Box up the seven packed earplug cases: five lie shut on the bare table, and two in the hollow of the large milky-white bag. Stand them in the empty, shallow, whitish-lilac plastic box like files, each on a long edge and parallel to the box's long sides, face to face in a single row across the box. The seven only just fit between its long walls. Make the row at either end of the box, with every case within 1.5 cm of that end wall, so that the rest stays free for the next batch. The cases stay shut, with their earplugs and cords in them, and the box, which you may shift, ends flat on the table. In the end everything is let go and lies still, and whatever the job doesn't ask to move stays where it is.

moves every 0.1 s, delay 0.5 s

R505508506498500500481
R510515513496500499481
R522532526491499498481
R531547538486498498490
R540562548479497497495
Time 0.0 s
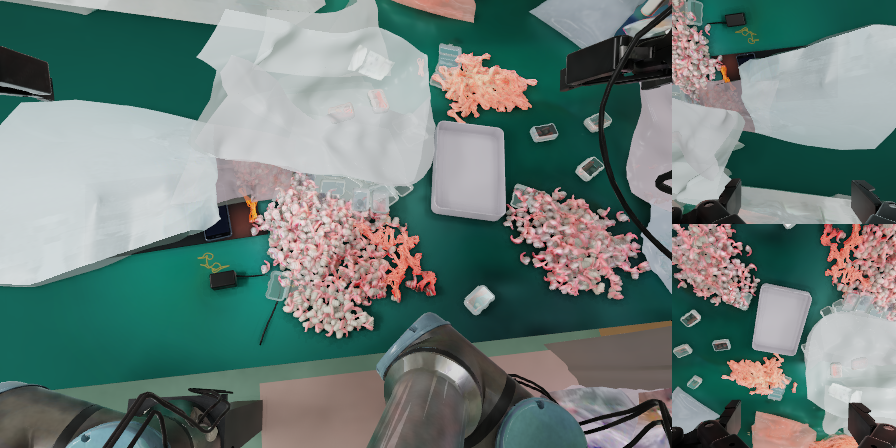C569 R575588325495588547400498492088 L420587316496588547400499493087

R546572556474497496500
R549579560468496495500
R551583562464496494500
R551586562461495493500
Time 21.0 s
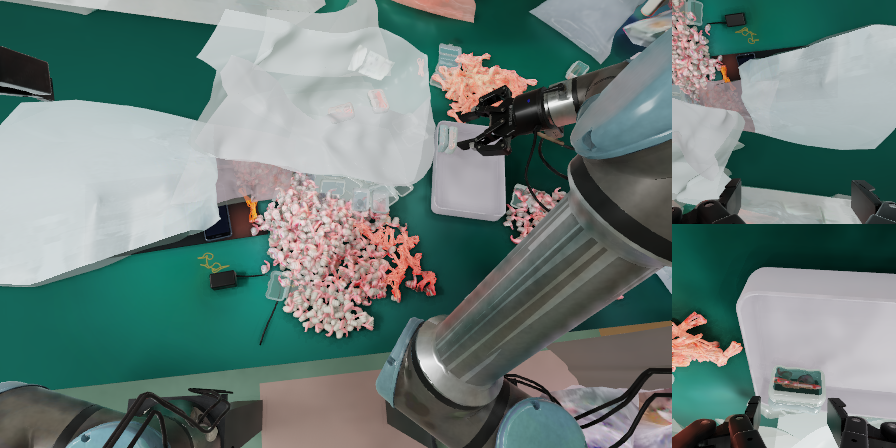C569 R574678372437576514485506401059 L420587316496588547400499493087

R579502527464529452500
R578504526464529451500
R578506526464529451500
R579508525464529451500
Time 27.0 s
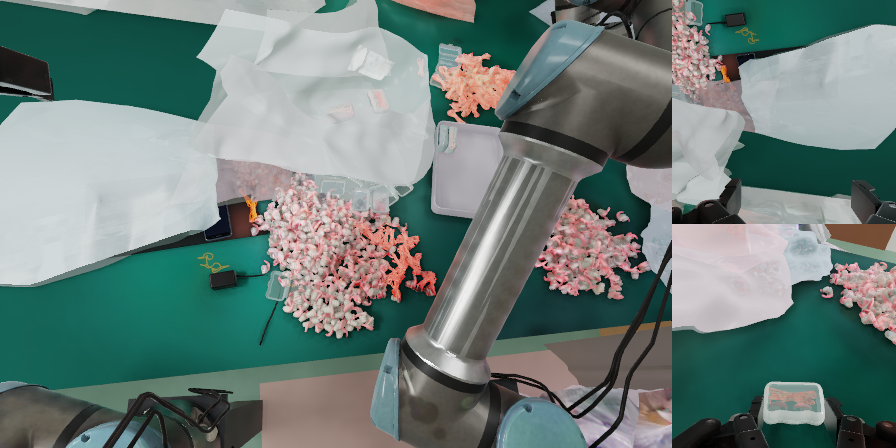C569 R636681385531577444418492444054 L420587316496588547400499493087

R424482483537470545490
R423484483536471544490
R423484482535472543490
R427488483531475538490
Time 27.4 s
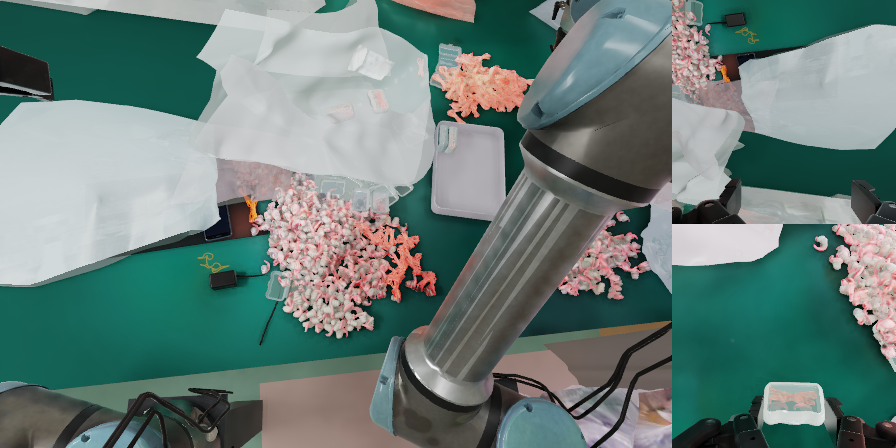C569 R617676380507596473438483423054 L420587316496588547400499493087

R431491483528478534490
R440498485523482528490
R448504486519486523490
R462509490513490517490
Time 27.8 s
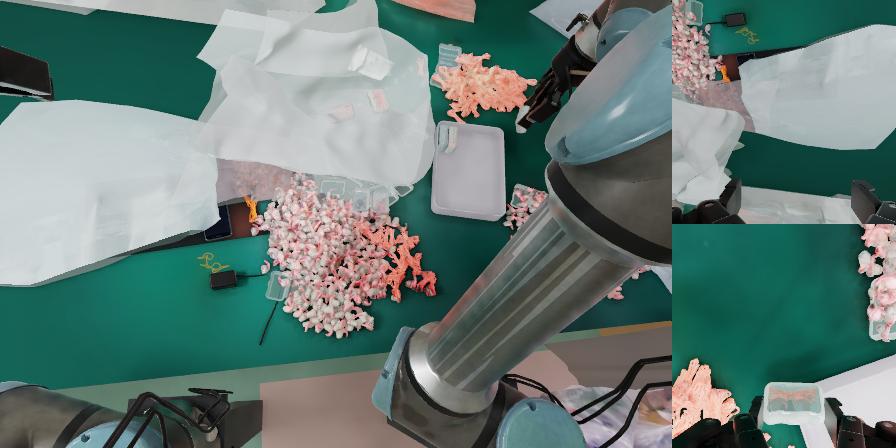C569 R598673376473596500465490407054 L420587316496588547400499493087

R474513493510493512490
R484511496506496507490
R491509498503498504490
R495506499501499502490
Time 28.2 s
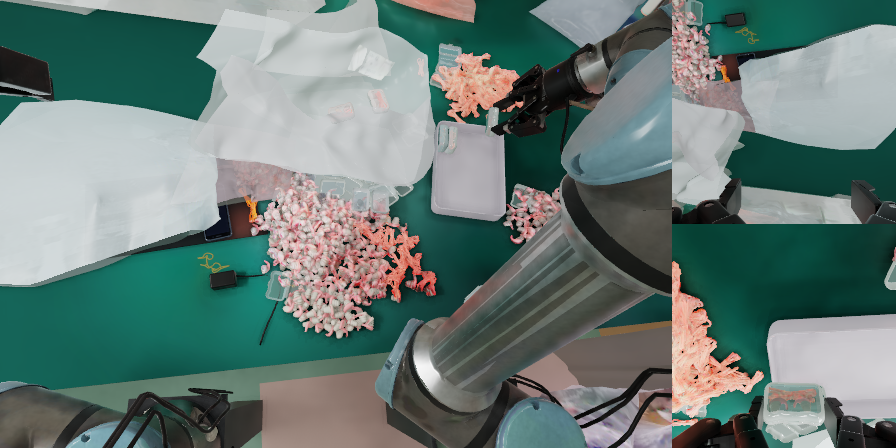C569 R581671371444582513485505401054 L420587316496588547400499493087

R498504499
R499503499
R499502499
R499502499
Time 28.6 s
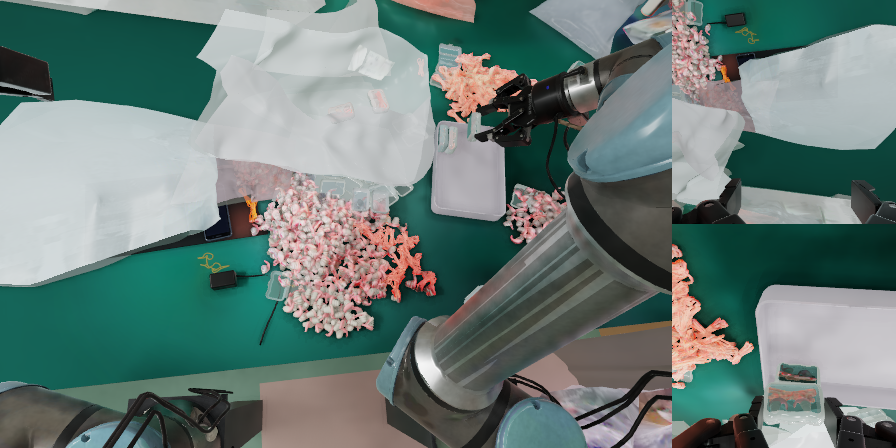C569 R576673370438577516488511401054 L420587316496588547400499493087

hold
hold
hold
R501506500
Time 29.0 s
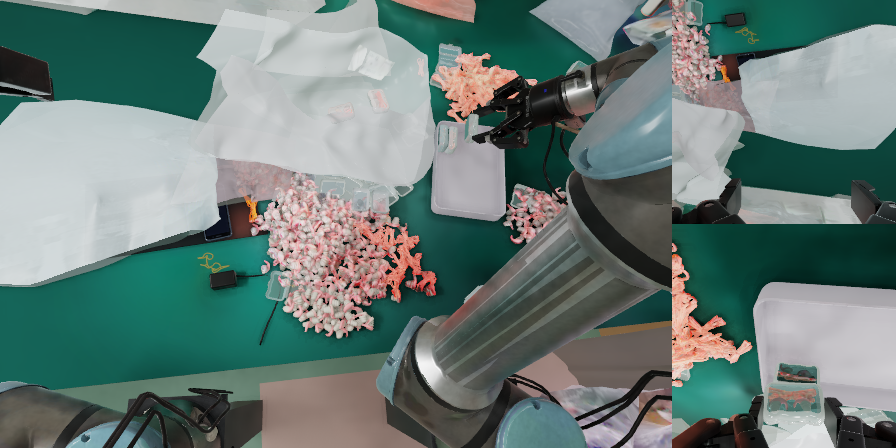C569 R576674370438577516489511401054 L420587316496588547400499493087

R501513499
R500523500
R498531500
R496530501
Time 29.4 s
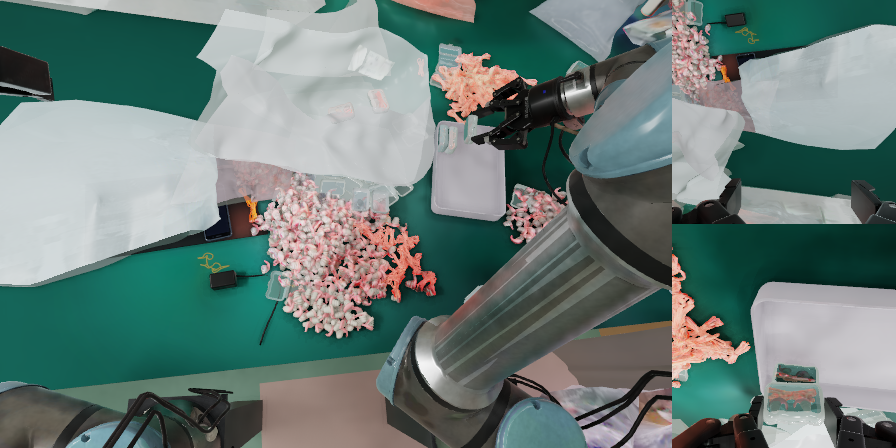C569 R576675370437576515489510401054 L420587316496588547400499493087

R495526501
R493518501
R493512501
R494507501
R496503501
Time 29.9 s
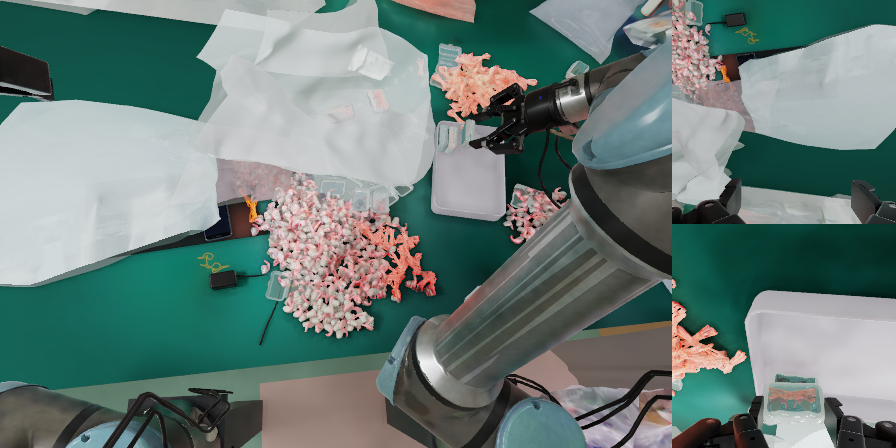C569 R575681370437576515489510401053 L420587316496588547400499493087

R498501501
hold
R499500500500500500514
R499500500500500500506
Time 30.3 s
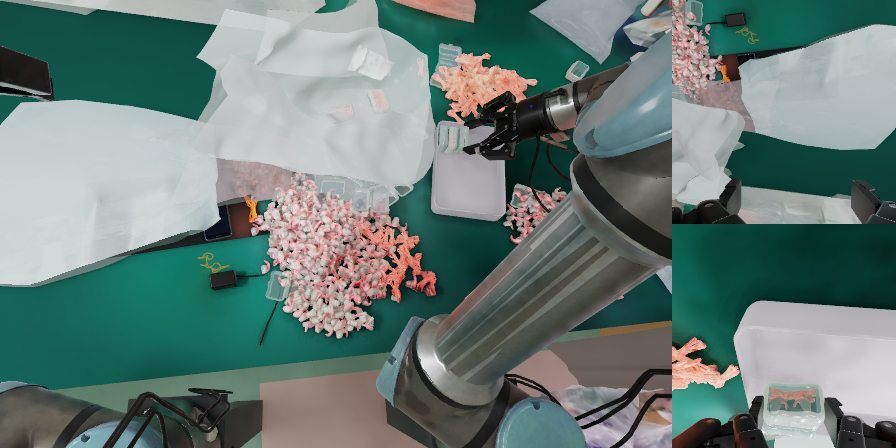C569 R574685370437576515489510401053 L420587316496588547400499493087

R499499500500500500506
R500499500500500500506
R500491500
R500483500
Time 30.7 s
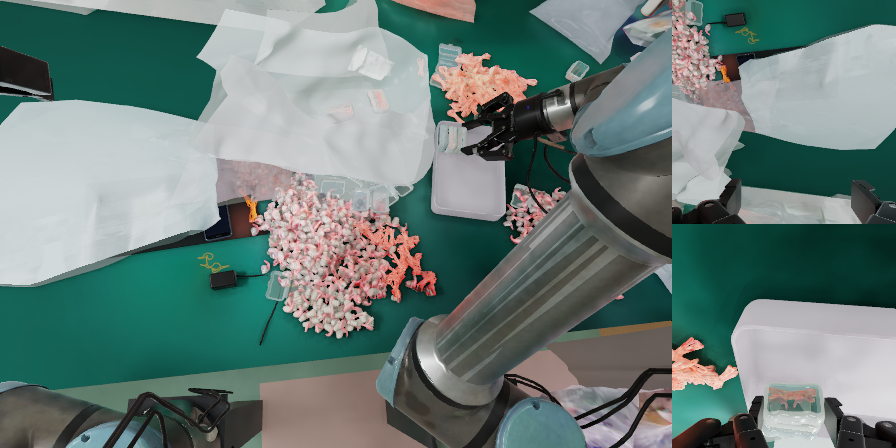C569 R574685370437576515489510401053 L420587316496588547400499493087

R508472506499501497500
R516464512497503494500
R536463526493506486500
R553464539490509479500
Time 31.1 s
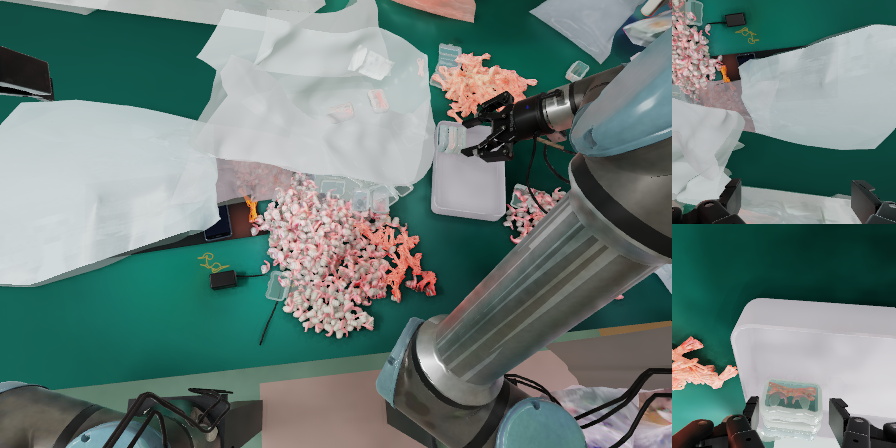C569 R573685370437576515488510401059 L420587316496588547400499493087

R568471550486512471500
R579477557484515466500
R584485560481518461500
R586489562480519459500
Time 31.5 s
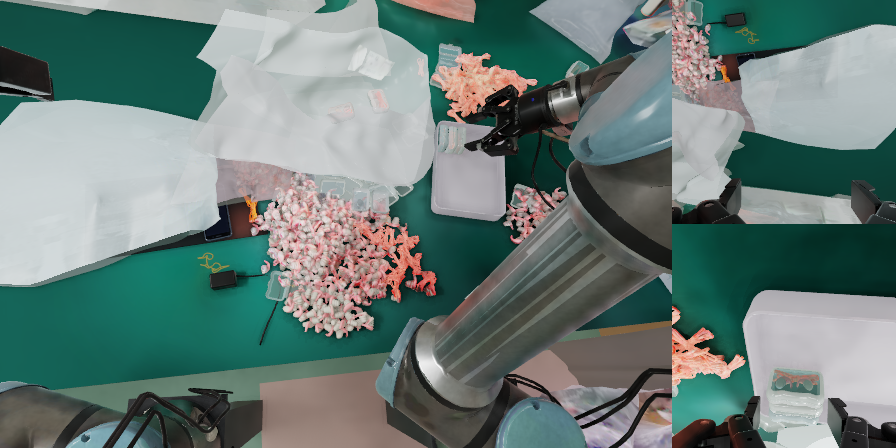C569 R576679372440578515487509401059 L420587316496588547400499493087

R587493562479520457500
R587496562479520455500
R587500562478520455500
R586503562479520455500
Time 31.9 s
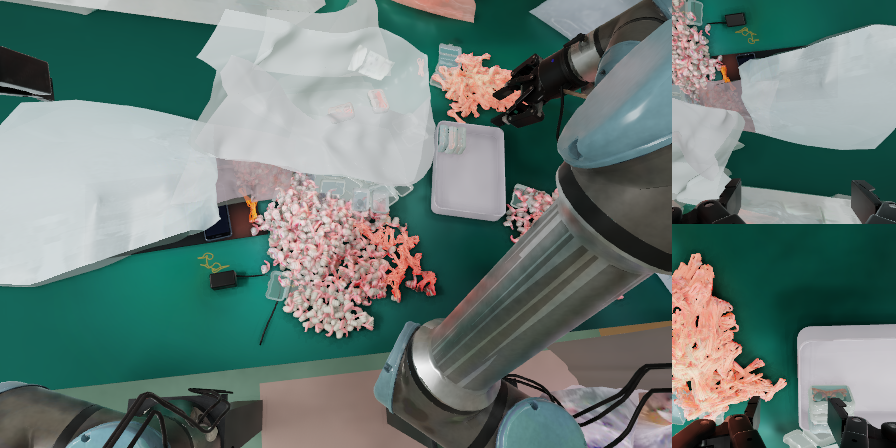C569 R595672385466594508477500403059 L420587316496588547400499493087

R583507559480519458500
R580510557481517461500
R572514552484515466500
R565518547486512471500
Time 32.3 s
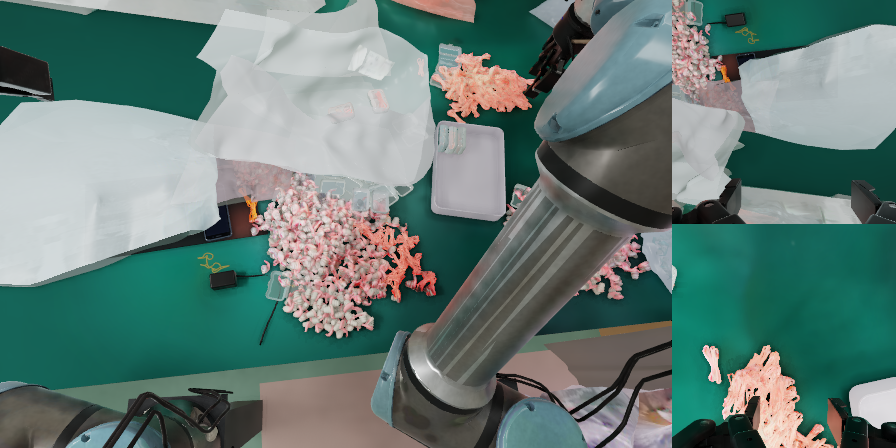C569 R616671401503600492460494409059 L420587316496588547400499493087

R553521538489509477500
R544524531491507482500
R531524521494505487500
R521522513496504491500
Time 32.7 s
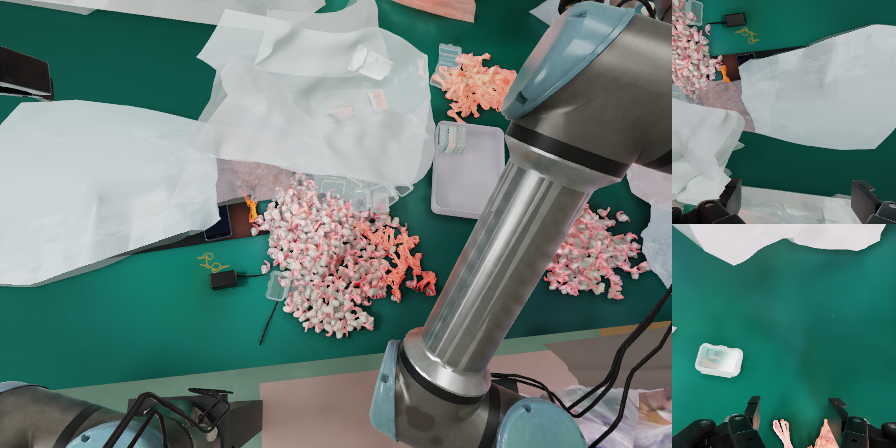C569 R635674415532591474445496417059 L420587316496588547400499493087

R512517507497503495500
R507511503498502497500
R503506502
R502503501
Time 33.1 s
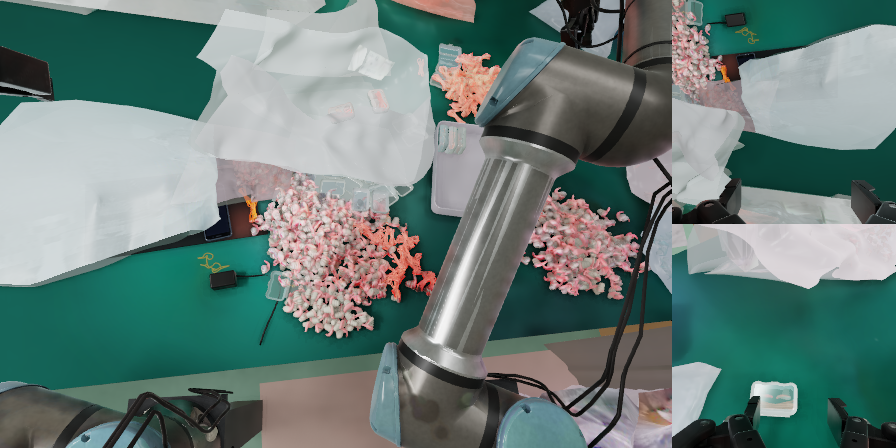C569 R647679423544582465439499421059 L420587316496588547400499493087

hold
hold
hold
hold
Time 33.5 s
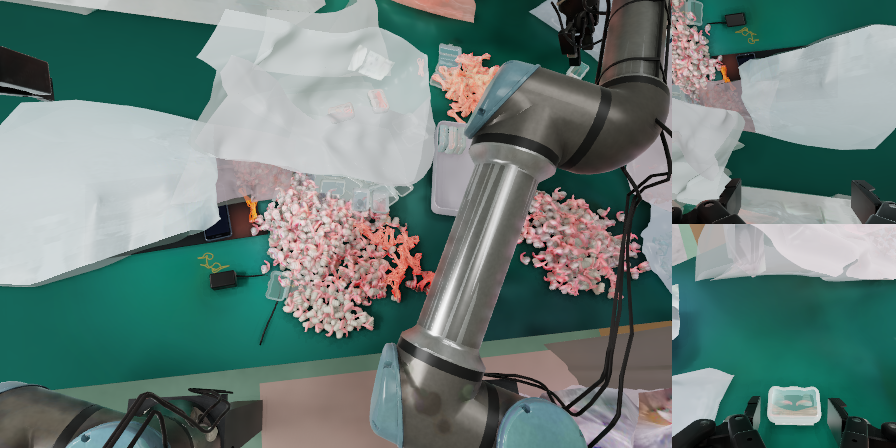C569 R649682425546580463437500422059 L420587316496588547400499493087

hold
hold
hold
R500505498500499500510
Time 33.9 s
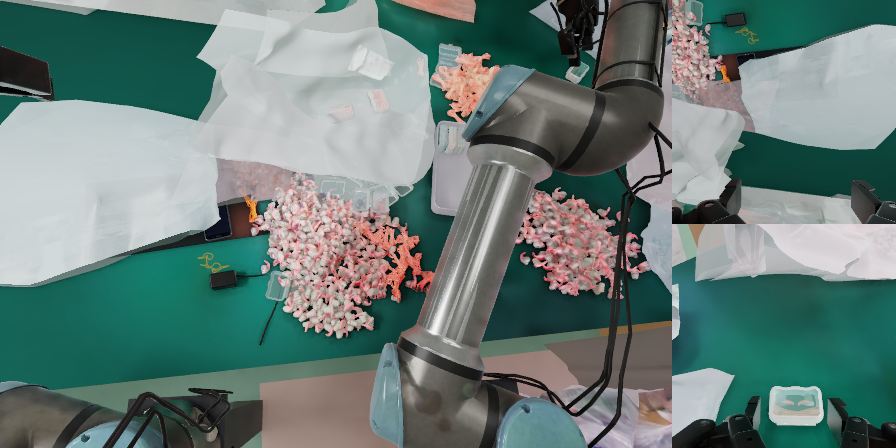C569 R649682425547580462437500422059 L420587316496588547400499493087

R500511496500499500510
R501516495500499500510
R501519496501499500510
R501518497
R501515498
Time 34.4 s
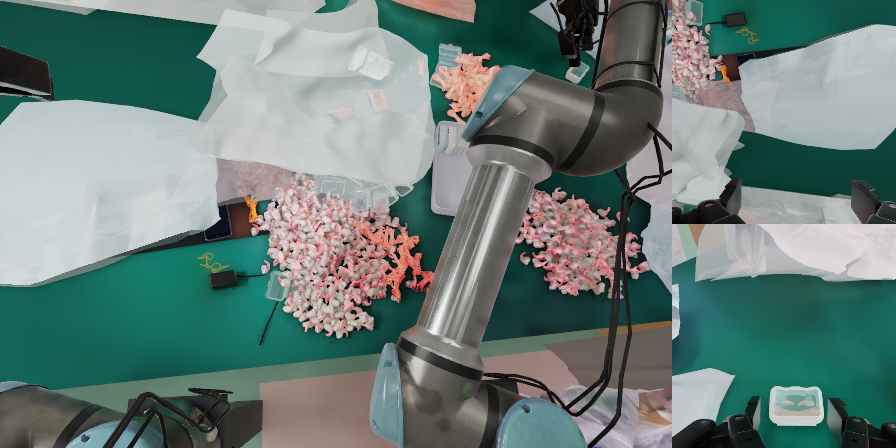C569 R649683424547580462437500422059 L420587316496588547400499493087

R501510499
R501505499
hold
hold
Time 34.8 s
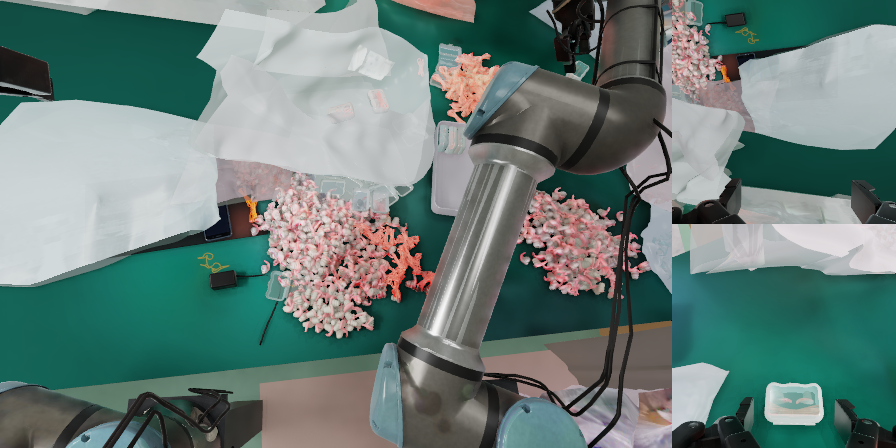C569 R649687424547580462438500422070 L420587316496588547400499493087

R501498500
R500497501
R500497501
R500498501
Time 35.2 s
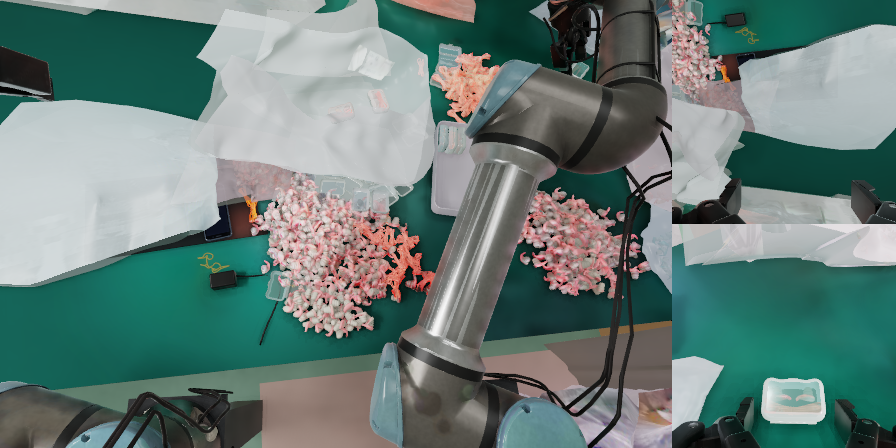C569 R649690423547580463438500422070 L420587316496588547400499493087

R500498501
hold
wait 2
R500501499500500500460
R500501499500500500460
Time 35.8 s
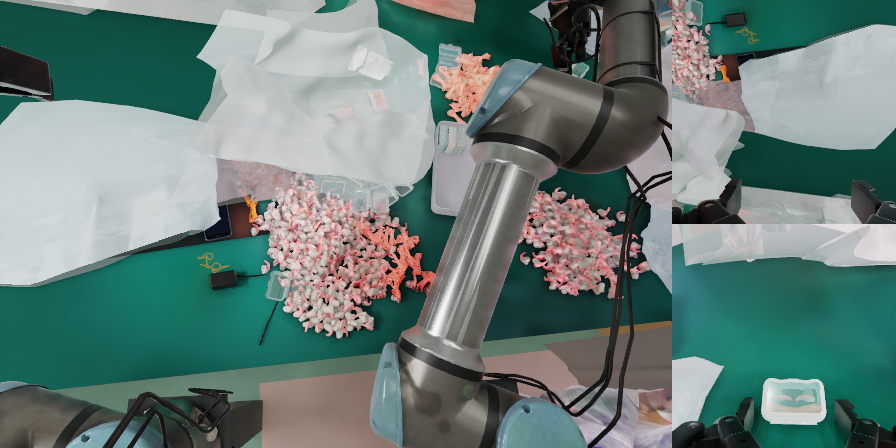C569 R649690423547580463438500422070 L420587316496588547400499493087

R500501499500500500460
hold
R500500500500500500460
R500500500500500500460
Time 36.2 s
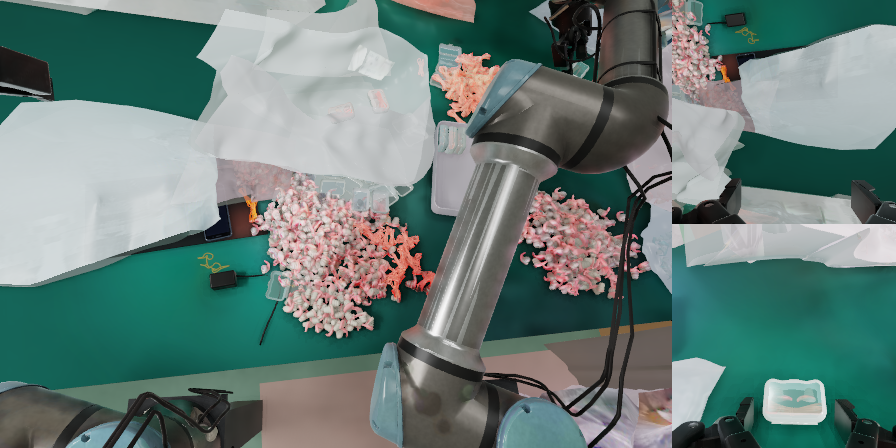C569 R649690423547580463438500422070 L420587316496588547400499493087

R500500500499500500460
R500500500499500500460
R500492500
R500486500500499501490
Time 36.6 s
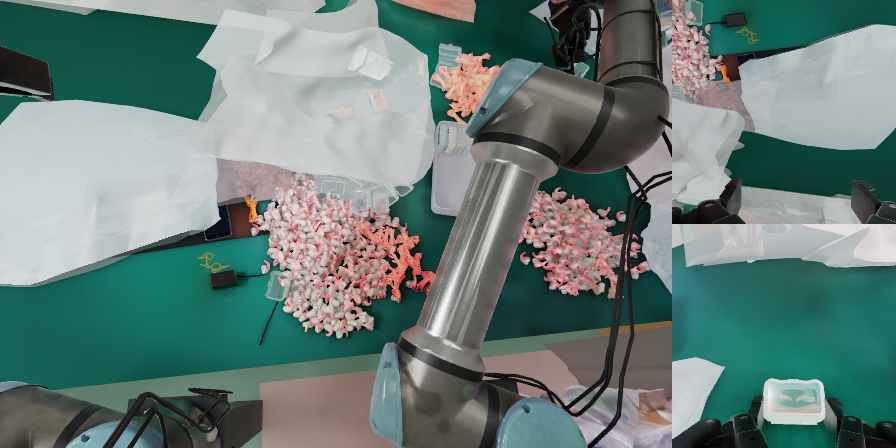C569 R649690423547580463438500422054 L420587316496588547400499493087

R492471493503497506490
R483457487506495512490
R466448474511492521490
R451447462515490529490
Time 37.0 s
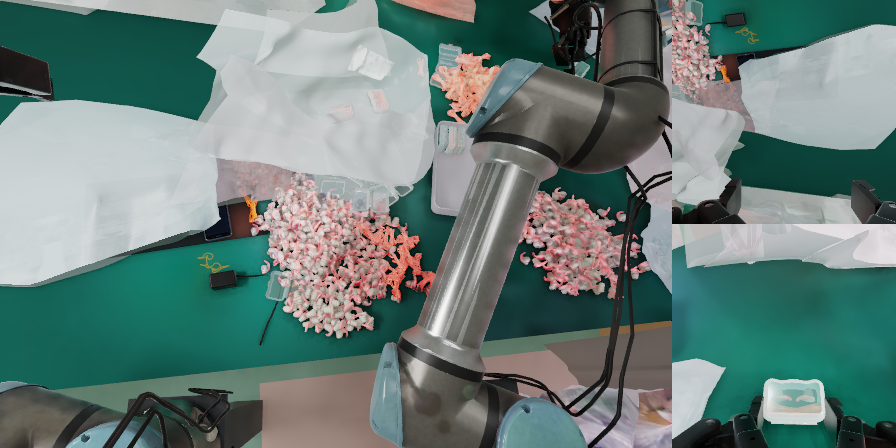C569 R649689423547580463438500422054 L420587316496588547400499493087

R438454452518487537490
R429461446521485542490
R424469443523483545490
R421475441524482547490
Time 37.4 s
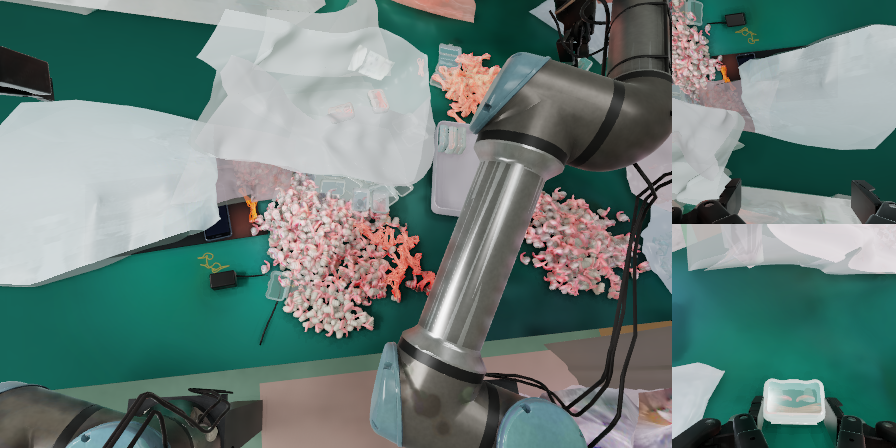C569 R647682421543584466440498420054 L420587316496588547400499493087

R420480441525482548490
R420484441525482549490
R420488440525483549490
R420491440525483549490
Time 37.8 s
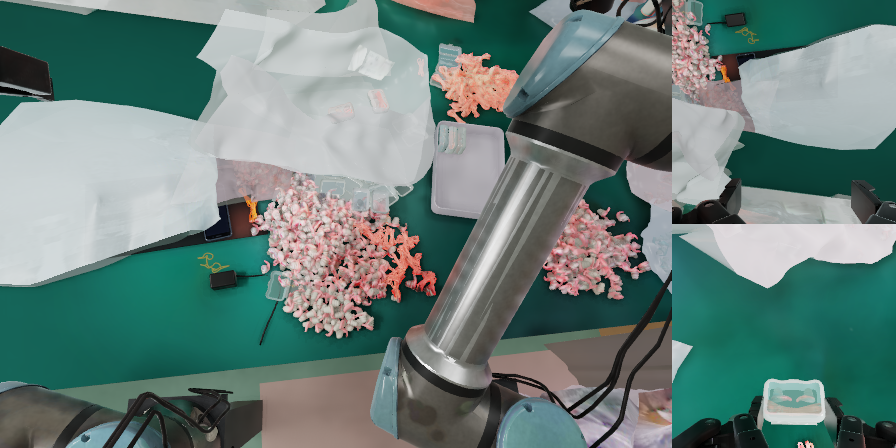C569 R630671408512598485452492412054 L420587316496588547400499493087

R423495442524484546490
R425499443522486543490
R432504448519488537490
R438508453517490531490
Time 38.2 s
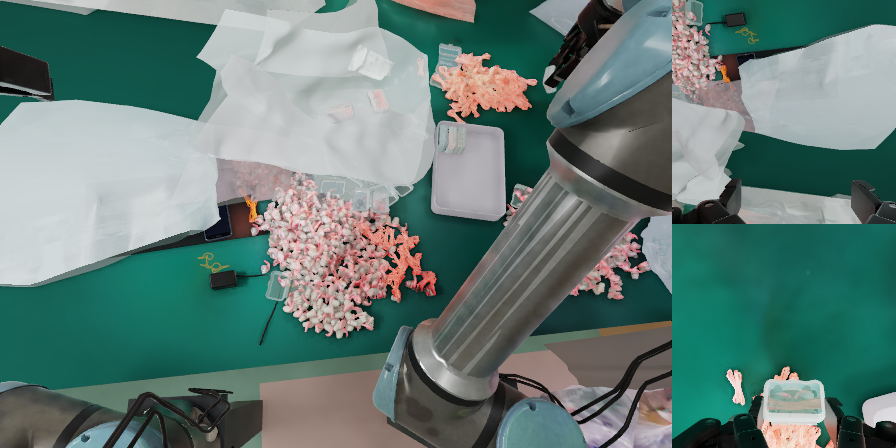C569 R611668393471596503470494405054 L420587316496588547400499493087

R449513460513492525490
R458516467511494520490
R470517476508496514490
R480517484506497510490
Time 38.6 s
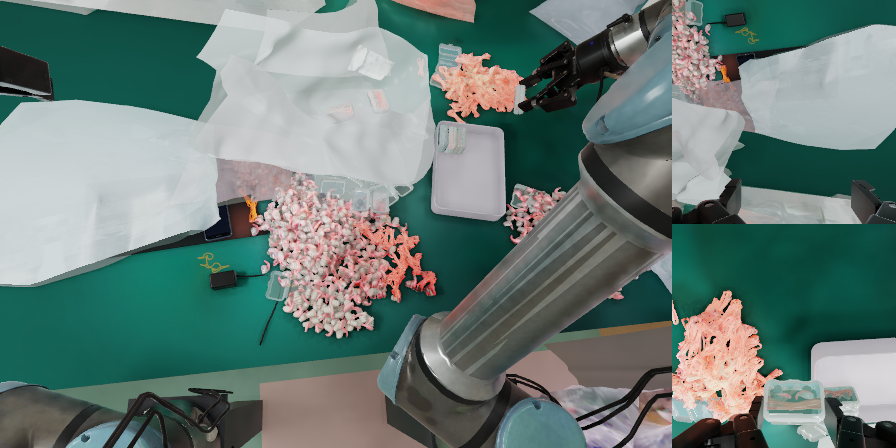C569 R595667381441580512482501402054 L420587316496588547400499493087

R488514490503498506490
R493510494502499504490
R496506497
R497503498
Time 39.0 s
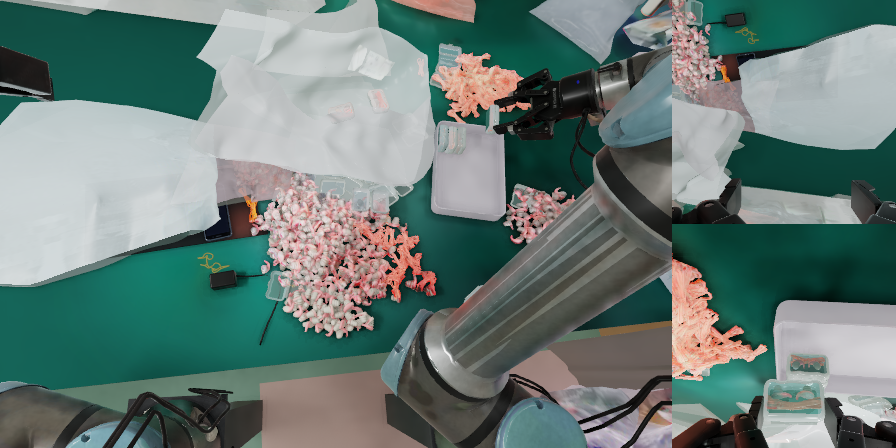C569 R582671371424563515488509401054 L420587316496588547400499493087

R498502499
R499502499
hold
hold
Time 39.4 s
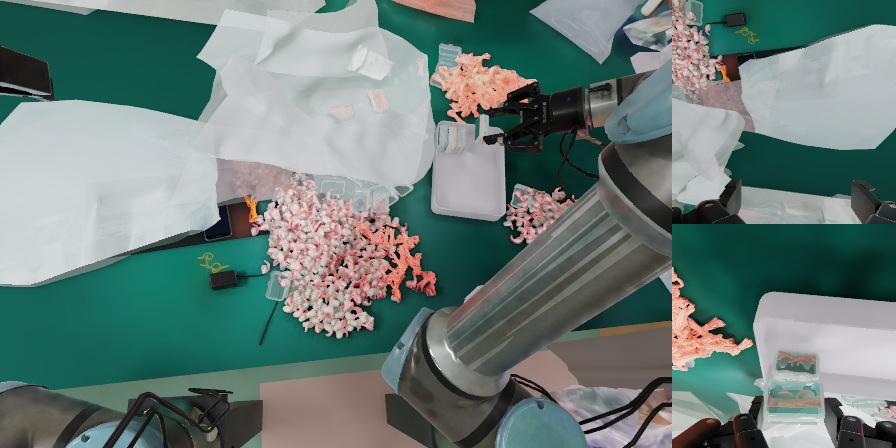C569 R580673369421560515489511401054 L420587316496588547400499493087

hold
hold
hold
hold
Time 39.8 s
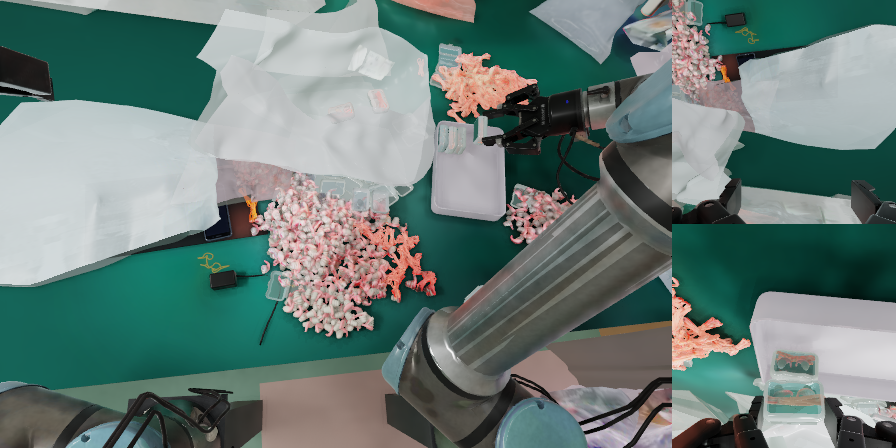C569 R580674369421559516489511401054 L420587316496588547400499493087

R501506500
R502512500
R500523500
R498531501
R496530501
R494526501
R493518501
R493512501
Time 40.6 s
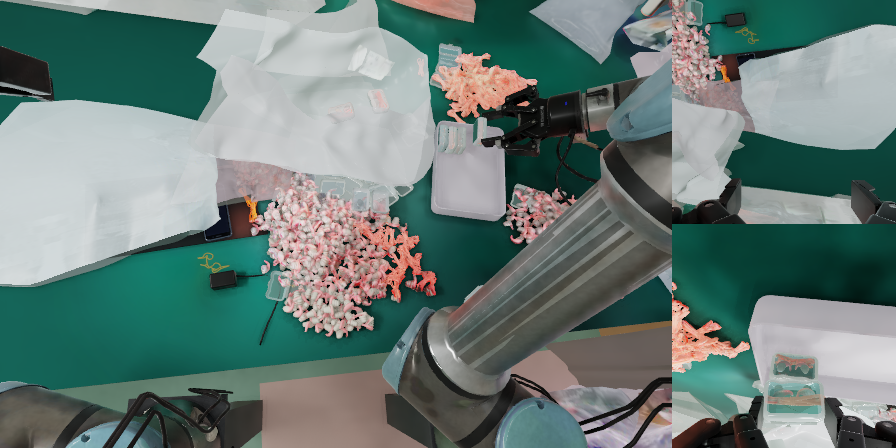C569 R580676369421559516489511401054 L420587316496588547400499493087

R494507501
R496504501
R497502501
R498501500
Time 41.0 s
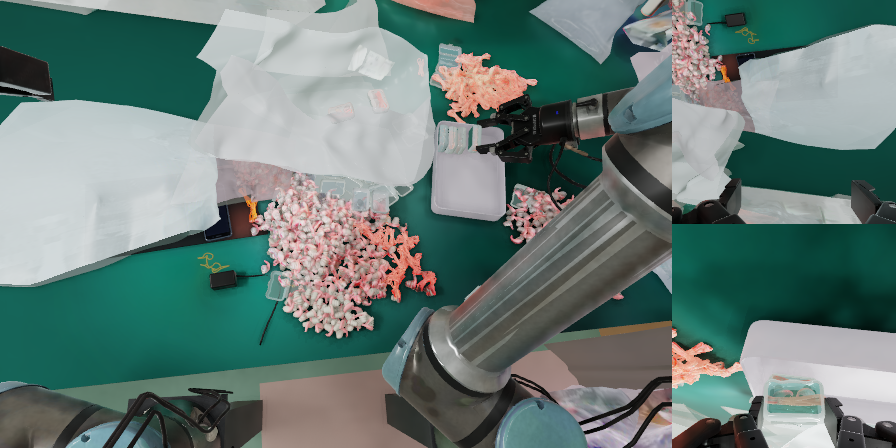C569 R579683369421560516489511401054 L420587316496588547400499493087

hold
R499500500499499500514
R499500500499499500506
R499499500500499500506
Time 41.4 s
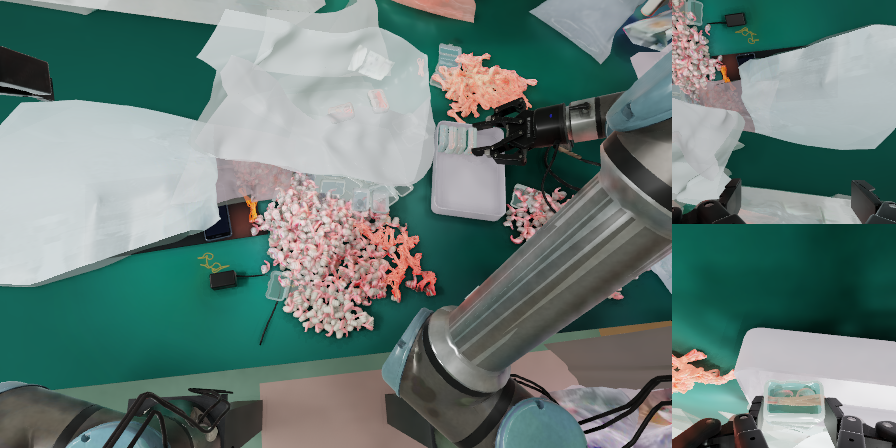C569 R578684369421560516489511401054 L420587316496588547400499493087

R500499500500500499506
R500491500
R501483500
R500473491497502495500
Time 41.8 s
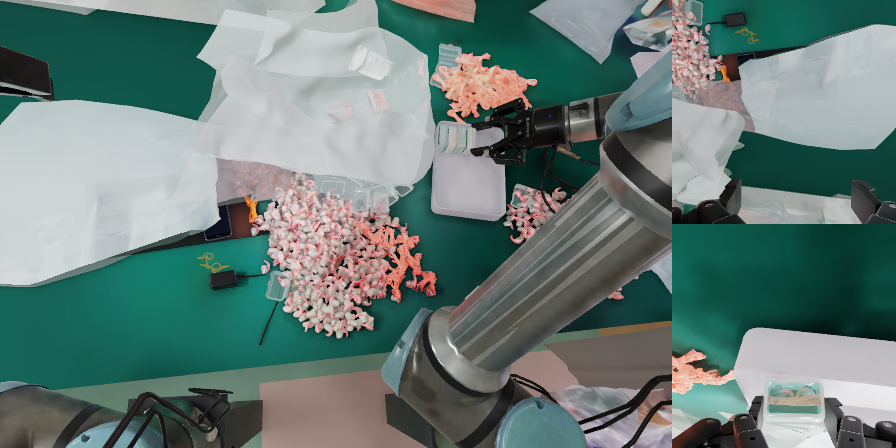C569 R578685369421560515489511401054 L420587316496588547400499493087

R499465481495504491500
R497465459489508481500
R495468440484512472500
R494475425479516463500
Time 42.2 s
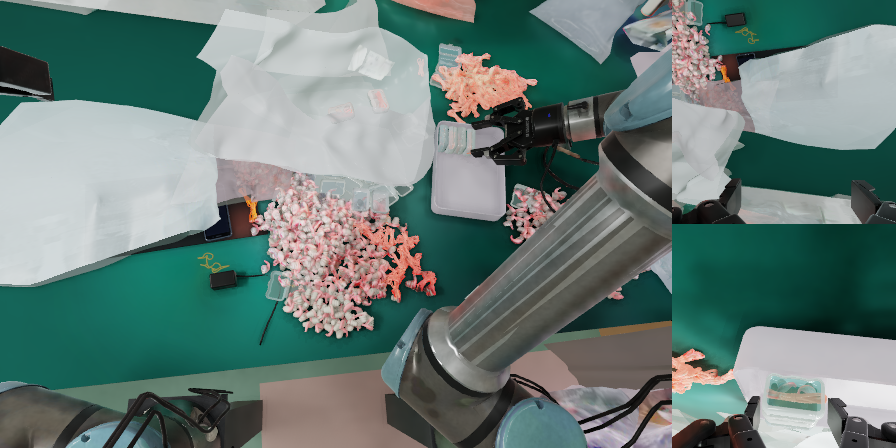C569 R578683369421560515489510401059 L420587316496588547400499493087

R494482415475519457500
R495488412473521452500
R496493412472522450500
R497496413472522448500
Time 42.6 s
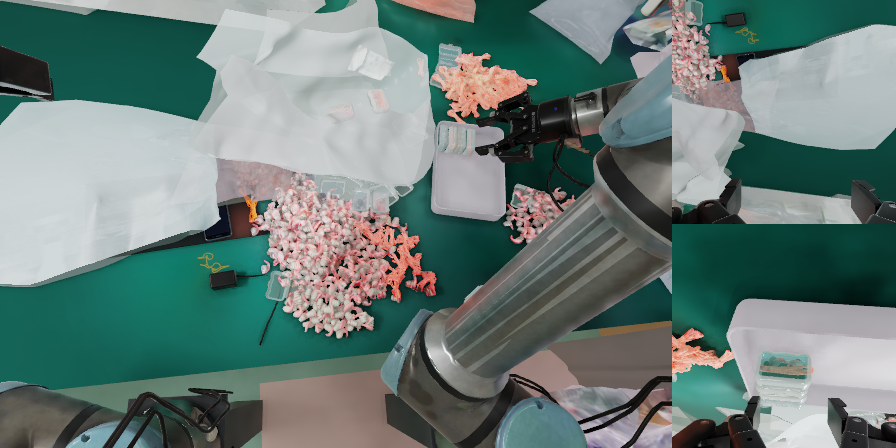C569 R577675361431571513485504401059 L420587316496588547400499493087

R497498413472522447500
R497500413472522447500
R497502413472522447500
R497504414473521449500
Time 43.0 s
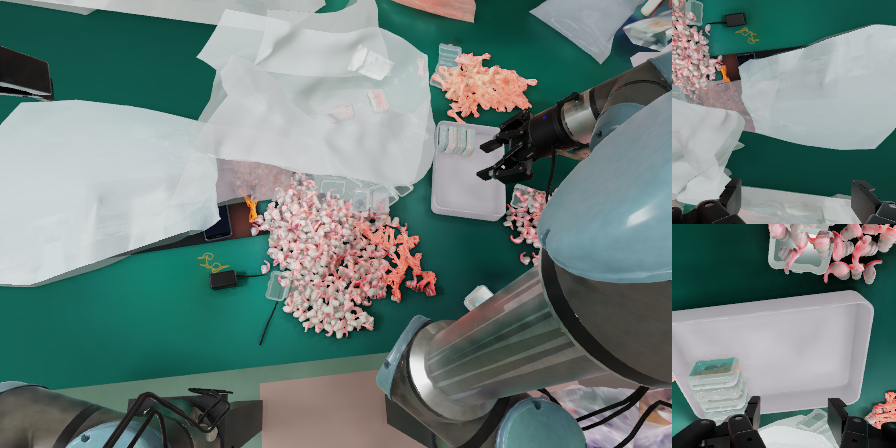C569 R575672343460591504472491405059 L420587316496588547400499493087

R497506415474520451500
R497510422478517457500
R496513427480514462500
R497517439484511470500
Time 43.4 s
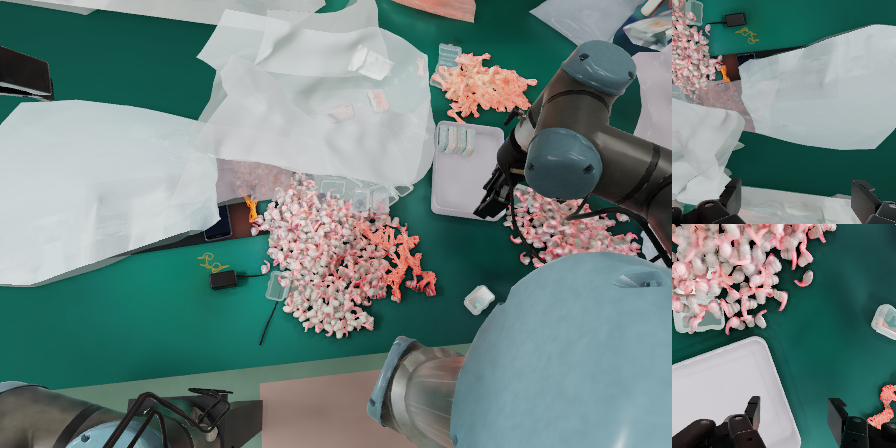C569 R574672321501598483450486415059 L420587316496588547400499493087

R497520448487509476500
R498520463491506483500
R498519474494504488500
R499514484496503493500
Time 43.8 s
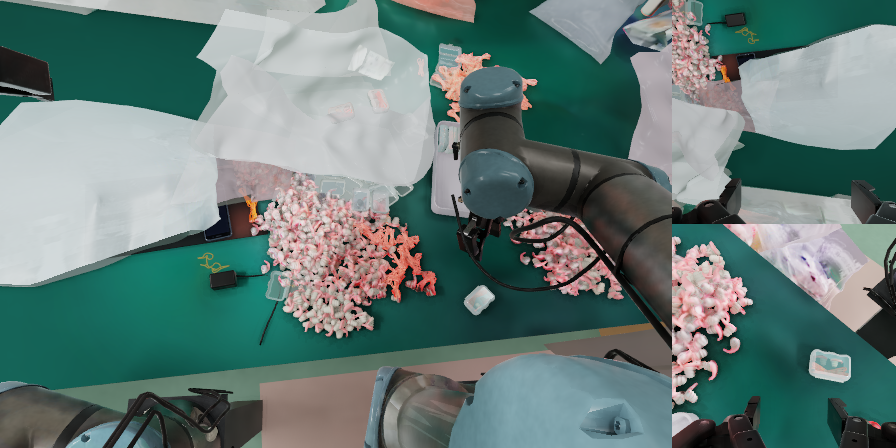C569 R573675301533585460432492427059 L420587316496588547400499493087

R499510491498502496500
R500506495
R500503498
R500502499
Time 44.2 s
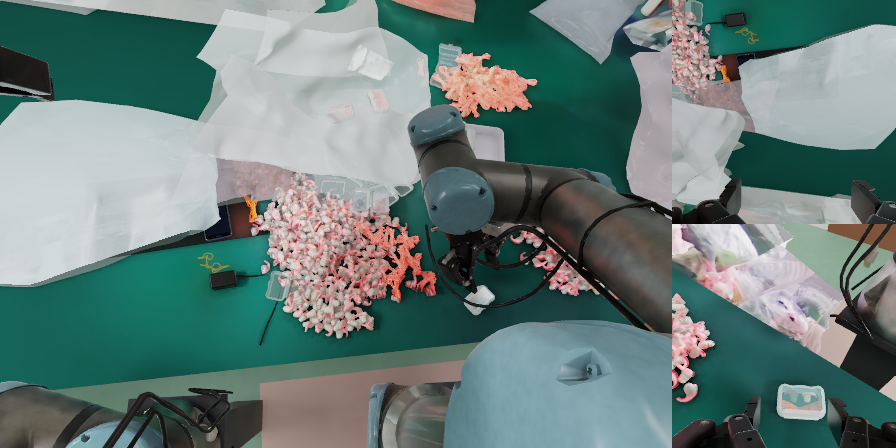C569 R573679290545573449426499433059 L420587316496588547400499493087

hold
hold
hold
hold
